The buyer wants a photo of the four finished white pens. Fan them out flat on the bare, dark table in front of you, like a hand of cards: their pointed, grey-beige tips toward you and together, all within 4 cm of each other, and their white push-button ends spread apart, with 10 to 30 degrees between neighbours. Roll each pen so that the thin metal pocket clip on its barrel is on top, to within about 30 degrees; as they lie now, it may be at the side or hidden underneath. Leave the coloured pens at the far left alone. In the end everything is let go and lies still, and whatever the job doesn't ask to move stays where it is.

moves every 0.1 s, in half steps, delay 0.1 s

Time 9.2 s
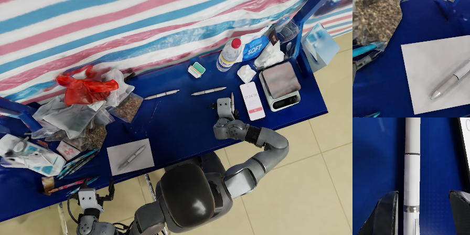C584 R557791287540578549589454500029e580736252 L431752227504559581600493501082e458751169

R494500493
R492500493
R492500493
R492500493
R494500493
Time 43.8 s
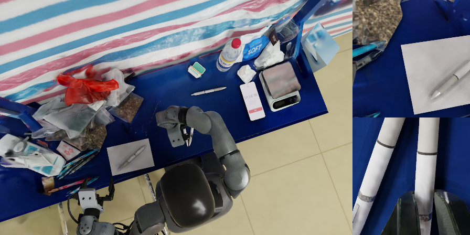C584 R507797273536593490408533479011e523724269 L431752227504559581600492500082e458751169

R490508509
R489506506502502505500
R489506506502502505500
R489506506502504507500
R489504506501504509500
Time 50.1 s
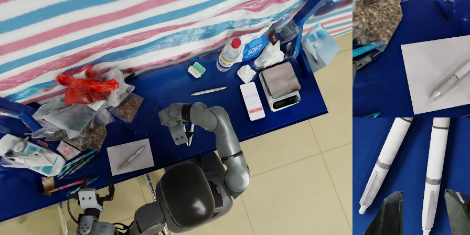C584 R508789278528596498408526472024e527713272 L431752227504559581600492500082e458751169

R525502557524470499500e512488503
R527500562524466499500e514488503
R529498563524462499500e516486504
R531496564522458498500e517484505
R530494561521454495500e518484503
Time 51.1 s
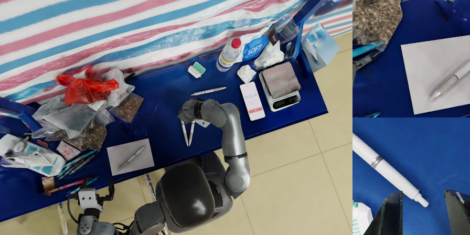C584 R521789301521589540440544434024e535708273 L431752227504559581600492500082e458751169

R529490535508446486500e521486502
R528492528504448484500e522486500
R526494521502448484500e520488499
R525494518500450483500e520488499
R525494514498452482500e520488499
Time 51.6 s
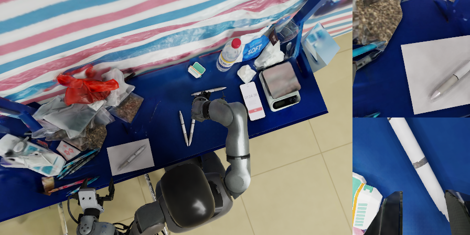C584 R527788305513587548473550418024e539706274 L431752227504559581600492500082e458751169

R526496510498456482500e518488498
R526496506496460483500e518488498
R523498503496462483500e516490498
R521496502495466485500e514490497
R522496500497470486500e512492498
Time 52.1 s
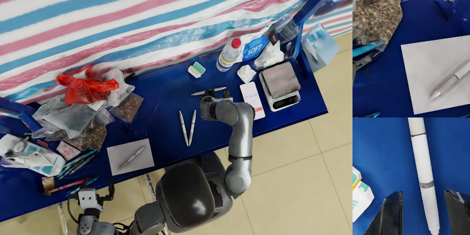C584 R531788305508587548503548412024e543705274 L431752227504559581600492500082e458751169

R519496501497474486500e512492498
R515498500496480488500e509496499
R513498501497484490500e507496498
R513498501498490493500e504496500
R510498502500496496500e501496498
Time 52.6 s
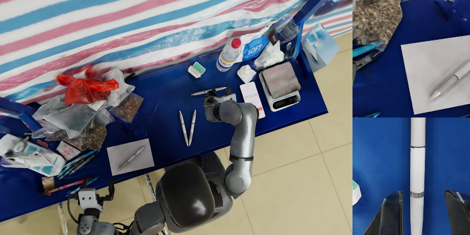C584 R533789305507588547518545413024e545704273 L431752227504559581600492500082e458751169

R507496505
R505496504
R503496503
R505496504
R505496504
R505498504
R505498504
R505498504
R505498504
R505498504
R505498504
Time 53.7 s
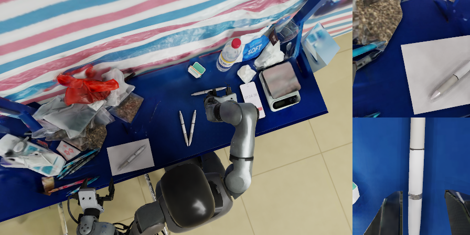C584 R534789305507588547518545413024e545703273 L431752227504559581600492500082e458751169

R505498504
R503496503
hold
hold
hold
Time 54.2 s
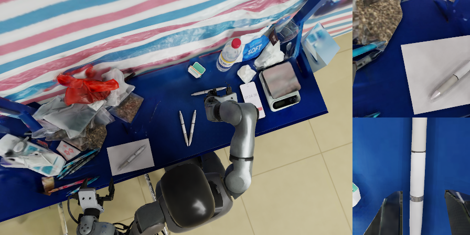C584 R534788305507588547519545413024e545704273 L431752227504559581600492500082e458751169

hold
R501508509501500498505
R502516518500500500506
R500516522
R497514523
R497518525502502501500e507528505
R498516521e509526506
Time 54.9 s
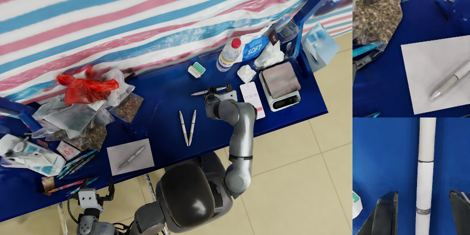C584 R535792308508588546518544412029e544707274 L431752227504559581600492500082e458751169

R496518516
R494522510
R496522509
R493514512
R492504514
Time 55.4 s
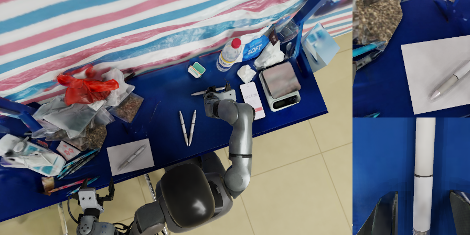C584 R534796311509588547518545413029e545712275 L431752227504559581600492500082e458751169

R495504513
R495502513
R496502516
R496500511
R494498509
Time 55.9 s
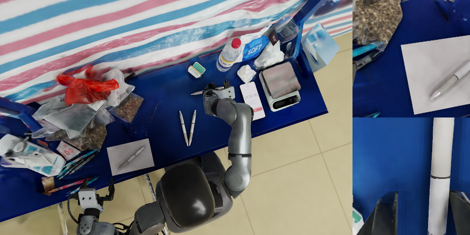C584 R534796314508588547517546413029e544713275 L431752227504559581600492500082e458751169

R495494507
R494492510
R495490513
R494490515
R494490515
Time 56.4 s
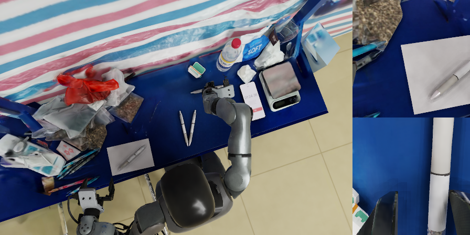C584 R533796315508588547517545412029e543712275 L431752227504559581600492500082e458751169

R495488517
R497480514
R496474511
R497480501
R499492491
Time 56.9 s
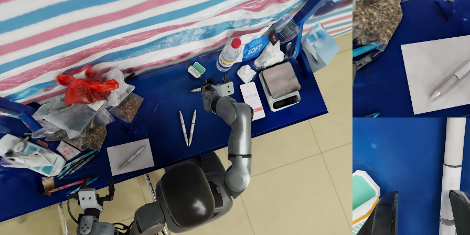C584 R532792317508588547517546413029e543710275 L431752227504559581600492500082e458751169

R501496487
R500496489
R497496490
R497496492
R497496492
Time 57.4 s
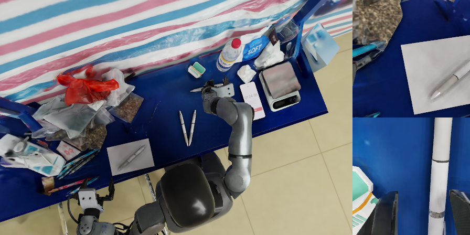C584 R532792314508588547519545413029e543709274 L431752227504559581600492500082e458751169

R497496492
R494496493
R494496493
R496496494
R494496493
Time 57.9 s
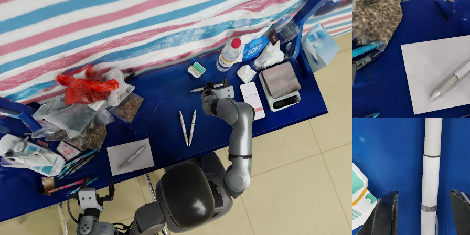C584 R532791312508588547518545413029e544708274 L431752227504559581600492500082e458751169

R496496494
R497496492
R497496492
R495496491
R495498496
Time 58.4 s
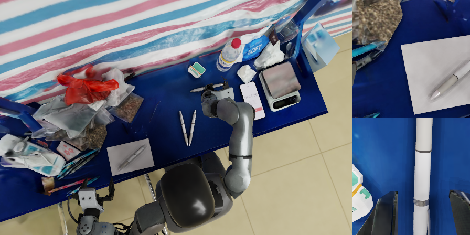C584 R532791310508588547518545413029e544708274 L431752227504559581600492500082e458751169

R496498499
R496498500
R496498500
R497498501
R496498500
R496498500
R497498501
R495498502
R496498500
R497498501
R495498502
R496498500
R496498500
R493502506509500504495
R491506512519500506495
R493508508516500504495
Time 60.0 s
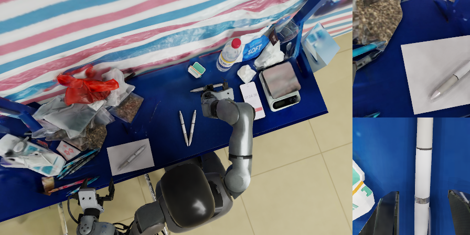C584 R531791311507585552518550415025e544709274 L431752227504559581600492500082e458751169

R493506508517500505495
R493506512519500506495
R494508510517500505500
R493508508511500504500
R494508504
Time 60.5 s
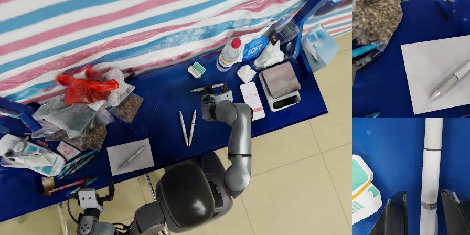C584 R530793313505579561517559422020e543713275 L431752227504559581600492500082e458751169

R497510503
R497510501
R497510501
R497508501
R497508501
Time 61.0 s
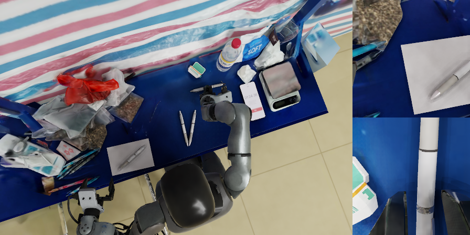C584 R530795313505579561517560422020e543715275 L431752227504559581600492500082e458751169

R497506501
R497504503
R495504507
R494504509
R494504509
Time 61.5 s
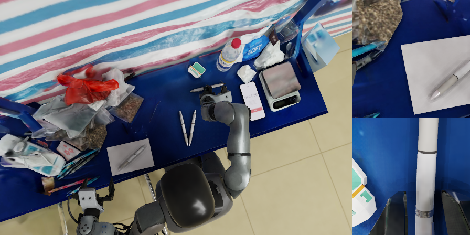C584 R530796314505579562516560422020e543716275 L431752227504559581600492500082e458751169

R495502507
R497506503
R497508503
R497508503
R498508499
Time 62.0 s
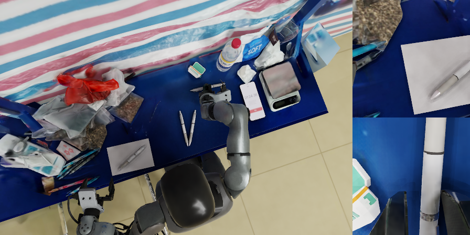C584 R530796315505578563516561423019e542717275 L431752227504559581600492500082e458751169

R499508497
R498508495
R498508495
R498508493
R498508493
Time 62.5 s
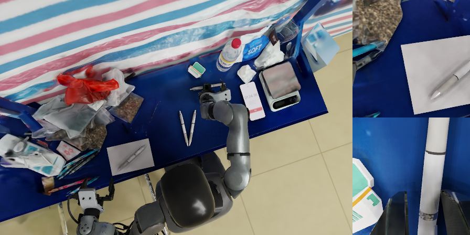C584 R530796316505578563516562423019e542717275 L431752227504559581600492500082e458751169

R498508493
R498508493
R498508493
R498506493
R500506494
R500506494
R500506494
R501508492496500499495
R502510490496500499495
R502510490498500499495
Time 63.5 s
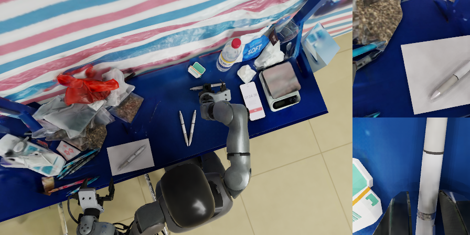C584 R530797315505578563517561423014e542717275 L431752227504559581600492500082e458751169

R501508492497502501495
R501508492497502501495
R500506494497500501495
R500506494496500500495
R501506492496500500495
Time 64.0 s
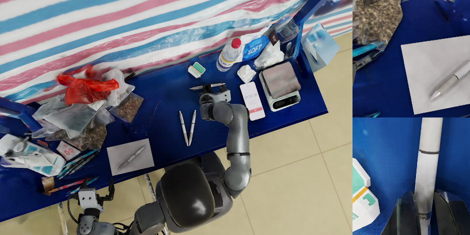C584 R530797315505577564517562423010e542718275 L431752227504559581600492500082e458751169

R501506492496502500508
R501506492
R500506494
R500506494
R501506492
R500506494
R501506492
R501506492
R500506494
R500494494
R501482492
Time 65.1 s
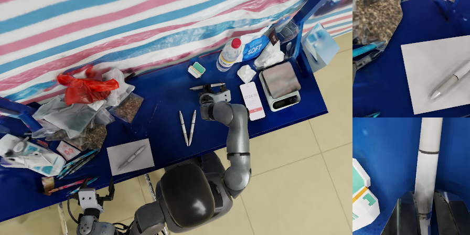C584 R530797315505578563516562423011e542717275 L431752227504559581600492500082e458751169

R500480494
R497474497496504499500
R492472493493510497500
R490468487489514496500
R488470487486516497500
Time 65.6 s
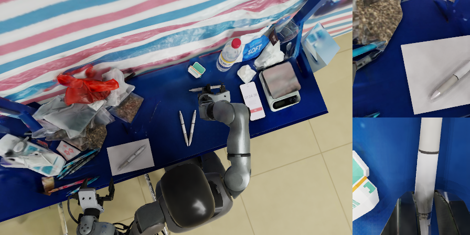C584 R528793312508582557514556418011e541713275 L431752227504559581600492500082e458751169

R485474483484516498500
R482480480481518499500
R480480481481520499500
R480482481481522499500
R480482481481522499500
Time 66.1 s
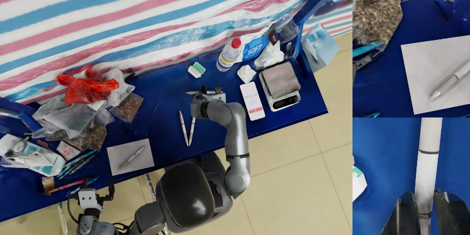C584 R525790306516590542504541409011e537709274 L431752227504559581600492500082e458751169

R481484482482522502500
R479484483482522502500
R477486482481522503500
R478484485483520504500
R478484485483522504500
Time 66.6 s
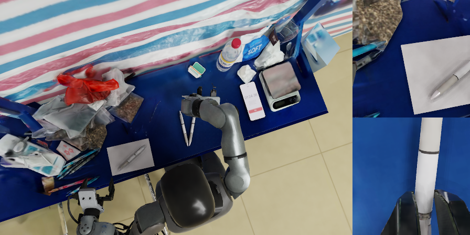C584 R521789300521595523490526404011e532708273 L431752227504559581600492500082e458751169

R477486482481522503500
R478486485483520504500
R478486485483522506500
R476488484482522508500
R475488486484520509500
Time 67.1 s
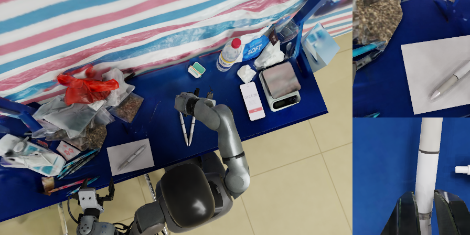C584 R516788295520598505475510404011e528709272 L431752227504559581600492500082e458751169

R479490483484520509500
R480492481482522508500
R480494481482522508500
R479494483484522509500
R477492482483522510500
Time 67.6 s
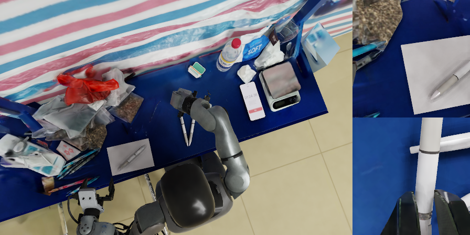C584 R512788289514598487461494408011e526712271 L431752227504559581600492500082e458751169

R479492483484520509500
R477494482483522510500
R477496482485522511500
R479496483485522511500
R478496480484520513500
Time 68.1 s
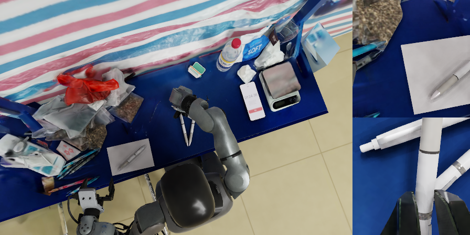C584 R508789283504596471449478417011e525715271 L431752227504559581600492500082e458751169

R476496480484522513500
R476496480486522514500
R475496482485522516500
R473498481485520516500
R475500482485520516500
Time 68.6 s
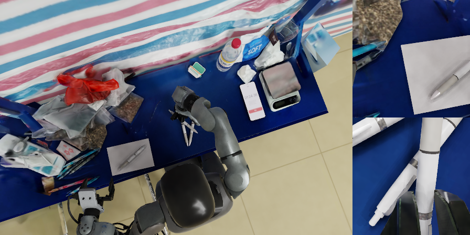C584 R503790277491591459441462429011e527717272 L431752227504559581600492500082e458751169

R474500483487520516500
R476500484490520515500
R475500482490518515500
R478498485490514513500
R479502487493512512500
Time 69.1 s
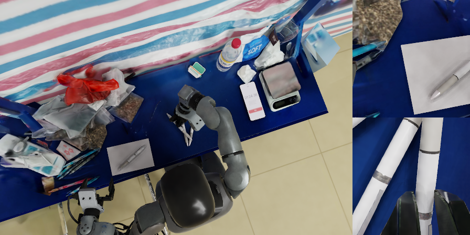C584 R499792272476585453436450442011e530720273 L431752227504559581600492500082e458751169

R482504491496510511500
R484504492496510509500
R485504494496508509500
R484504496494508509500
R486502497497506507500
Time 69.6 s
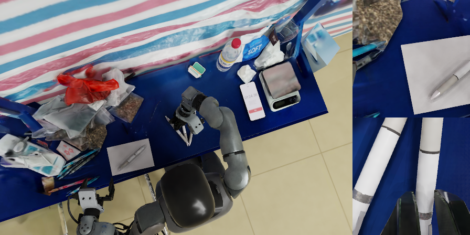C584 R498794269469581451436444448011e533722273 L431752227504559581600492500082e458751169

R487500501497506507500
R486498499497506507500
R488500497498506506500
R488498502500506504500
R491498501
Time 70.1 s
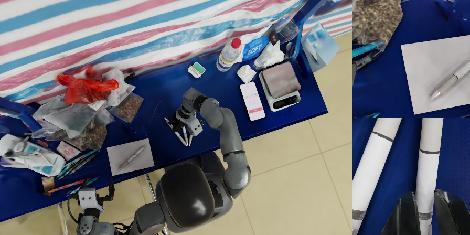C584 R496796269465579450436441451011e533724273 L431752227504559581600492500082e458751169

R493498502
R494500504
R494502504
R496502505
R498504506
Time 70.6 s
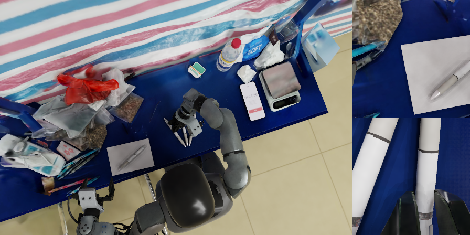C584 R495797268464579450436440452011e533725273 L431752227504559581600492500082e458751169

R498504506
R498506506
R500508506
R502510505
R504510506
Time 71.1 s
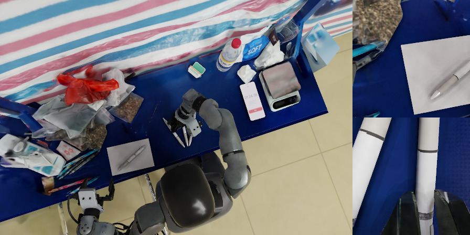C584 R494797268462577449437438453011e532726272 L431752227504559581600492500082e458751169

R504508506
R505508504
R505508504
R505508504
R504508506
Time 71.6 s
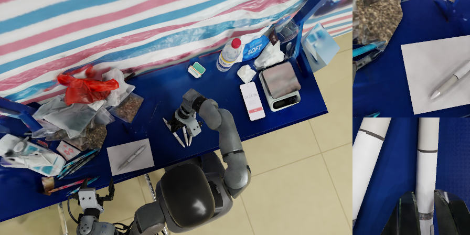C584 R494797268462577449437438454011e532726272 L431752227504559581600492500082e458751169

R505508504
R504508506
R505508504
R505508504
R505508504
R505508504
R504508506
R505504504503500497514
R504500506503500497514
R507498505504498495510
R512500509507500494500
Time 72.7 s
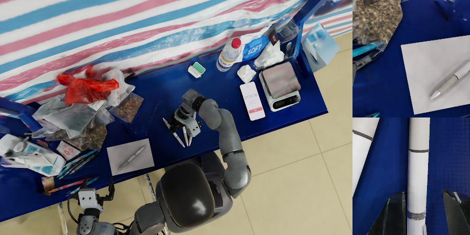C584 R493796267461576448438437454022e533726272 L431752227504559581600492500082e458751169

R514490514506500496500
R515480517
R509474514
R503470508509500488500
R501472503515502478500
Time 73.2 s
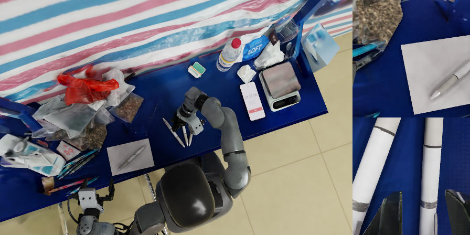C584 R497794270466581452435443450024e534722273 L431752227504559581600492500082e458751169

R497470497519504473500
R497470492519504473500
R497468492519506473500
R500470494520506471500
R498480495512506481500
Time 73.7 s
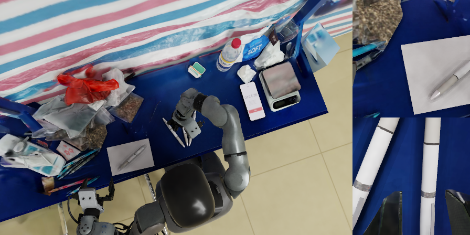C584 R498789271484593467424467444024e534715274 L431752227504559581600492500082e458751169

R497488497506504491500
R496492499
R494492500
R495492502
R494490504
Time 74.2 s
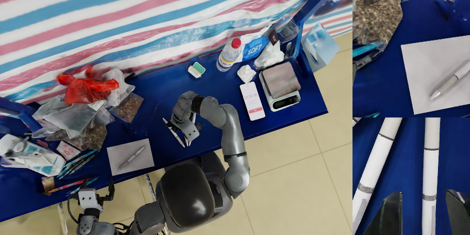C584 R499789270488594470422472445024e533713274 L431752227504559581600492500082e458751169

R493490502
R493490502
R495490502
R493490502
R492490503
R494492504
R494492504
R493492506e500496500
R497492512500502504500e504496501
R502494522502504507500e508496501
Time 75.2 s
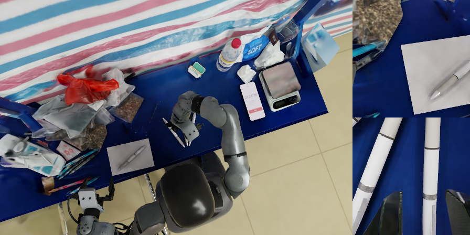C584 R499789270487594470422472445024e534713274 L431752227504559581600492500082e458751169

R511496532502506507500e514498503
R522500543503508508500e518500503
R530500550503508508500e520498504
R540498557505510509500e525498503
R549496560504512506500e526498504
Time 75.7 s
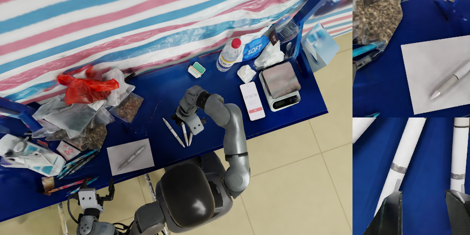C584 R504789278480594471420467449024e537713274 L431752227504559581600492500082e458751169

R561496563504512506500e529500503
R571494560503512503500e529500503
R582490560504514501500e532500502
R590486555502516501500e534500501
R599482550501518498500e535500499
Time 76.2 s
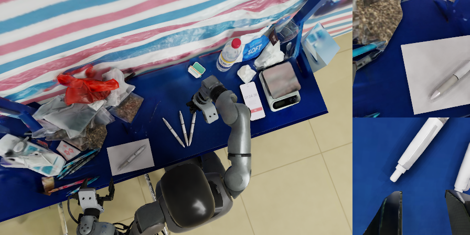C584 R519789290473593474417465458024e544713275 L431752227504559581600492500082e458751169

R604478541500520496500e533500498
R604476535498522493500e531498497
R603472528498522493500e529500497
R601470521499524491500e529500497
R597468517499524491500e528498494
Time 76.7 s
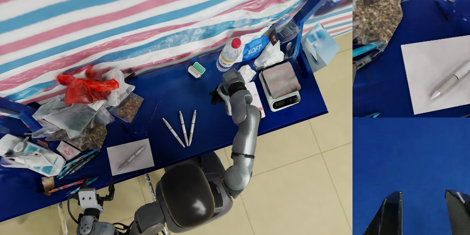C584 R541784297472593477410466472024e551714274 L431752227504559581600492500082e458751169

R588468511497524492500e524500494
R581470508497522490500e519502495
R573470505499520491500e519498495
R561474505501518492500e519494495
R547480501501514492500e514496497
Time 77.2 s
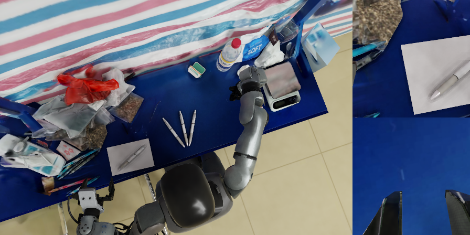C584 R556778298471593478406468487024e556714273 L431752227504559581600492500082e458751169

R533486502502510494500e510496497
R521490502501506496500e505498498
R511492504
R509494506
R510494506502502494500
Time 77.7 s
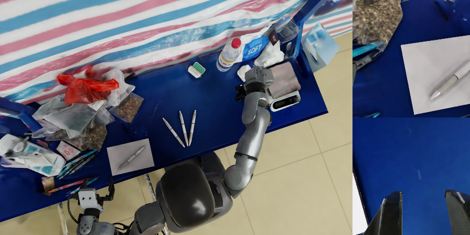C584 R559777298471593479405469491024e557714273 L431752227504559581600492500082e458751169

R509496506
R511496504
R511496504
R509496504
R512496503
